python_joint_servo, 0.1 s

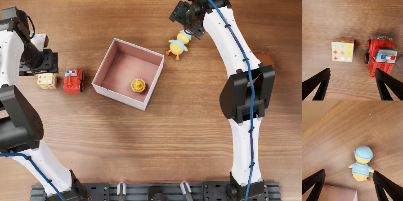R joints 15 137 130 -57 0 45, 551 -107 130, 41 12 -91, -44 -84 -31, 77. L joints 16 116 98 -68 -1 10, 385 358 113, 4 2 -100, 10 -99 -1, 74. Camera 29 25 884, 31 -1 -95, -1 -100 1
right.servo_j([0.264, 2.393, 2.267, -1.003, -0.007, 0.783])
right.gripper.move(0.077)
left.servo_j([0.273, 2.033, 1.702, -1.193, -0.012, 0.174])
left.gripper.move(0.074)

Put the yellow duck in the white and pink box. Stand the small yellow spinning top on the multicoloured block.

right.servo_j([0.263, 2.439, 2.261, -0.995, -0.010, 0.783])
right.gripper.move(0.078)
left.servo_j([0.172, 1.945, 1.688, -1.210, -0.009, -0.099])
left.gripper.move(0.079)
